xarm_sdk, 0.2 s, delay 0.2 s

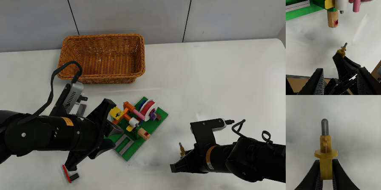R 161 -120 57, 26 31 -91, 24 -94 -24, 9. L 188 66 202, 22 -57 -79, 57 -58 58, 33. Camera -1 15 684, 52 -4 -85, -9 -100 0
right.set_servo_cartesian([160.8, -120.2, 56.9, -165.1, -18.8, 9.5])
right.set_gripper_position(79)
left.set_servo_cartesian([188.5, 66.2, 202.0, 144.0, 11.6, 36.3])
left.set_gripper_position(279)

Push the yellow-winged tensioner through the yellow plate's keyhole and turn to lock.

right.set_servo_cartesian([168.6, -80.3, 76.4, -164.8, -32.3, 26.0])
right.set_gripper_position(0)
left.set_servo_cartesian([193.4, 53.1, 180.5, 154.9, 26.3, 47.4])
left.set_gripper_position(289)
